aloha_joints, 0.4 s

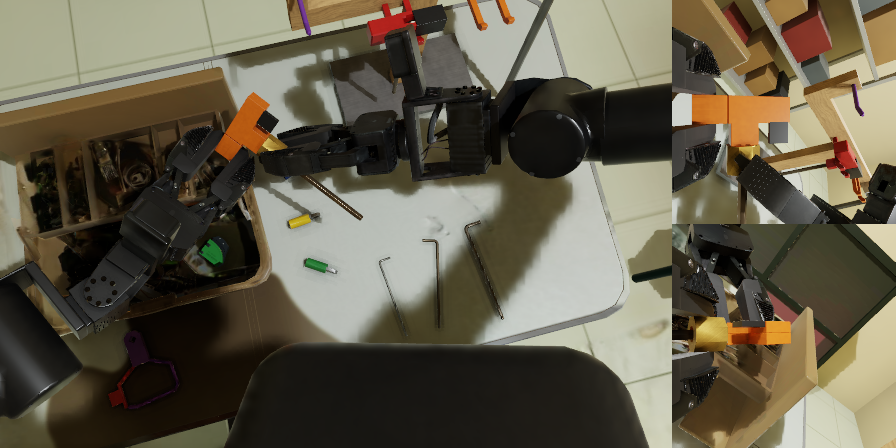R joints -88 -51 121 -113 -114 -7 15, 412 48 161, 23 93 -28, 61 -37 -70, 31. L joints -43 77 -78 -130 42 0 16, 434 105 156, 72 -63 -30, -70 -66 -29, 26. Camera 156 24 780, 23 -5 -97, -23 -97 0
[-0.744, 1.335, -1.367, -2.262, 0.733, 0.000, 0.287, 0.31, -1.541, -0.882, 2.114, -1.971, -1.994, -0.116, 0.259, 0.38]

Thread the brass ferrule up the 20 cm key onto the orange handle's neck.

[-0.740, 1.329, -1.371, -2.267, 0.732, -0.008, 0.280, 0.00, -1.545, -0.868, 2.102, -1.963, -2.003, -0.121, 0.255, 0.00]
